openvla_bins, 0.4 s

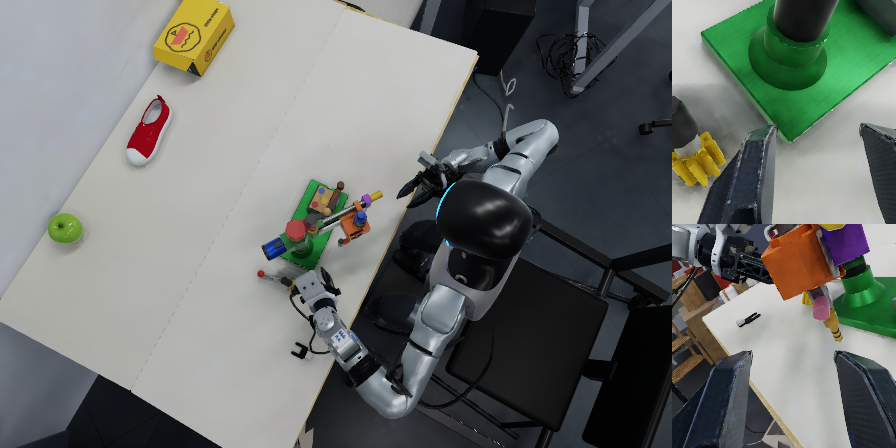R 168 -57 1091, -81 56 -18, -54 -58 62, 35. L -50 120 1077, -23 -58 78, 88 -47 -9, 37. Camera 1159, 0 -24 -97

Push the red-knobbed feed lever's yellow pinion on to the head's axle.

140 121 124 147 101 139 117 102 144 121 108 155 124 117
